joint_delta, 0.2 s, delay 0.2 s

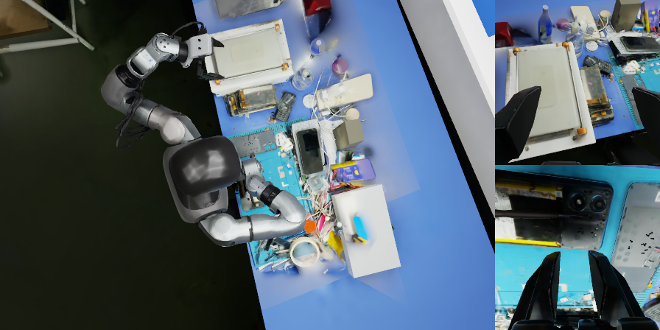R joints -97 -30 103 -39 -15 34 68, 140 -17 53, 1 -1 -100, 9 100 -1, 24. L joints 60 57 108 -31 -83 62 -46, 155 286 272, 77 -29 -57, -34 -94 3, 82. Camera 122 -50 1225, 1 5 -100, 94 -34 -1

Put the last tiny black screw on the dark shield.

R456396443463561412523516
